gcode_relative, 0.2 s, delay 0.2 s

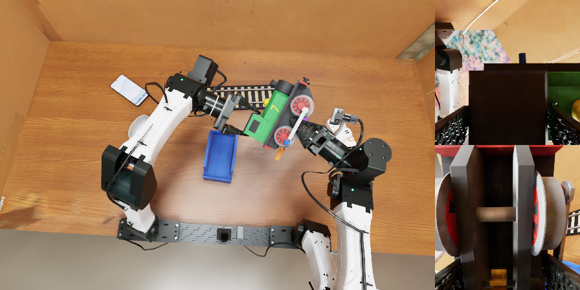R 289 -166 318, 66 75 -5, 36 -38 -85, 57. L 299 -51 282, -30 -92 -24, 77 -38 51, 62. Camera 28 31 901, 31 1 -95, 5 -100 1

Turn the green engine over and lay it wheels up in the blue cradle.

T1 G91 G1 X0.4 Y-0.4 Z-0.8 A0.0 B0.0 C0.0 S57.6
T2 G91 G1 X0.0 Y0.0 Z0.0 A0.0 B0.0 C0.0 S44.4
